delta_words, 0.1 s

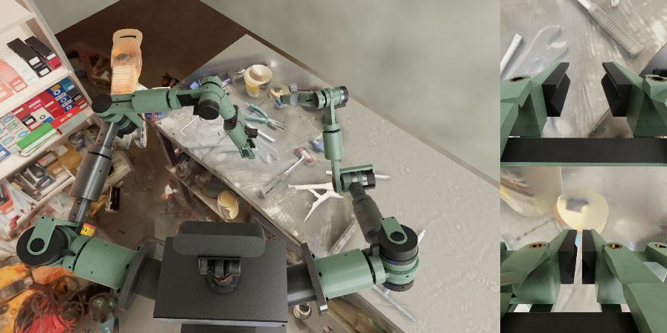R 180 995 898, -18 72 67, 97 0 25, 5. L 27 925 584, 35 94 -2, -6 0 -100, 31. Camera 1072, 2 87 49, 100 -2 0

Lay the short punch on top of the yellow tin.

R left 5 down 1 away 19 tipaway 0 close 5 L right 0 open 2
